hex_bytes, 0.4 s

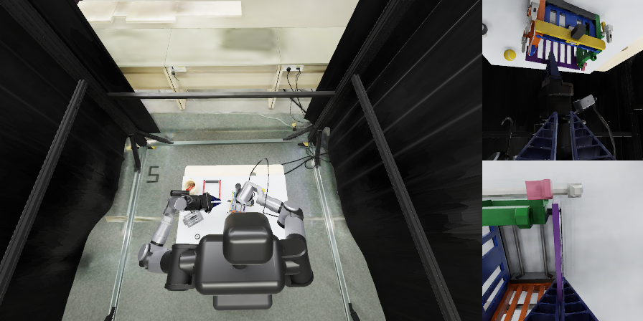R 36 1362 277, 0 100 0, 98 0 -18, 4. L -126 1212 270, 75 65 16, -25 5 97, 16. Camera 1440, 1 91 42, 100 -1 0

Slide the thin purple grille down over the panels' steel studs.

8047C37FD800800800FFF800800800800800800DA9
